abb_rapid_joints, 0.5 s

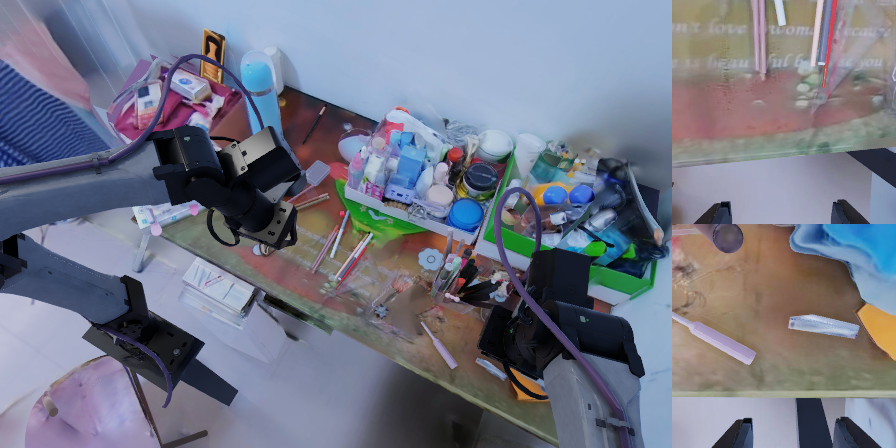R joints 13 72 59 -64 3 12, 241 -262 163, 22 1 -97, 1 -100 -1, 26. L joints -38 77 67 -60 2 -40, 231 124 191, 24 -24 -94, 1 -97 24, 33. Camera -17 -110 800, 44 24 -87, 47 -88 0
T_ROB_R: MoveAbsJ [12.9,72.2,58.9,-63.9,2.5,11.9], vmax, fine, tool0;
T_ROB_R: g_MoveTo 26.5;
T_ROB_L: MoveAbsJ [-37.8,77.5,67.2,-60.0,2.0,-40.1], vmax, fine, tool0;
T_ROB_L: g_MoveTo 32.6;

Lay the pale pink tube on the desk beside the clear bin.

T_ROB_R: MoveAbsJ [12.7,71.8,58.9,-63.2,2.5,12.0], vmax, fine, tool0;
T_ROB_R: g_MoveTo 26.8;
T_ROB_L: MoveAbsJ [-37.8,77.5,67.1,-60.0,2.0,-40.1], vmax, fine, tool0;
T_ROB_L: g_MoveTo 33.1;
